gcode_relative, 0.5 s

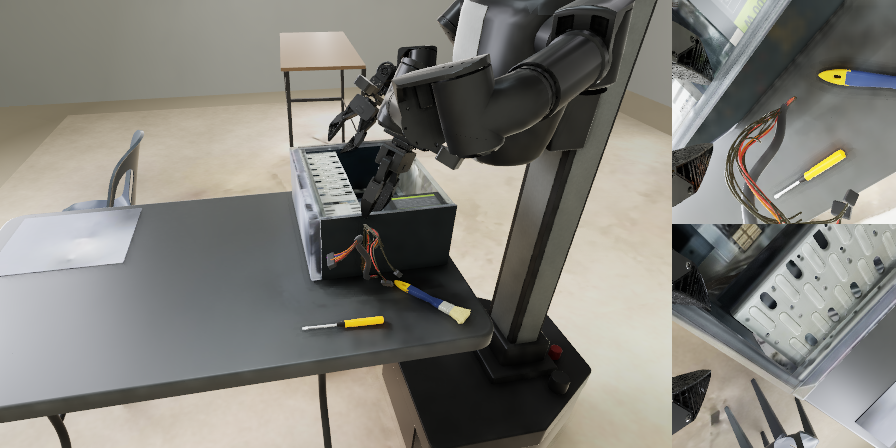R 317 -348 168, 64 1 -77, 54 -72 43, 52. L 316 72 179, 39 9 -92, 63 70 34, 52. Camera 549 900 709, -15 -82 -55, -98 18 0

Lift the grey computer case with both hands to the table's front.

T1 G91 G1 X14.8 Y0.0 Z38.9 A0.0 B0.1 C0.1 S52.3
T2 G91 G1 X0.7 Y-0.3 Z33.2 A-0.1 B-0.2 C0.0 S52.2
